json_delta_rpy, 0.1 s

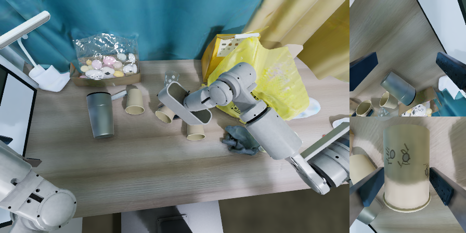R 543 15 58, 23 29 -93, -57 -73 -37, 66. L 412 429 178, 2 1 -100, 64 77 2, 94. Camera 312 75 704, 30 -12 -94, -10 -99 10

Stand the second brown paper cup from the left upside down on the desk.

{"right": {"position": {"x": 3.5, "y": -4.6, "z": -0.2}, "rotation": {"roll": -2.2, "pitch": -2.6, "yaw": 0.4}, "grip": 0.66}}
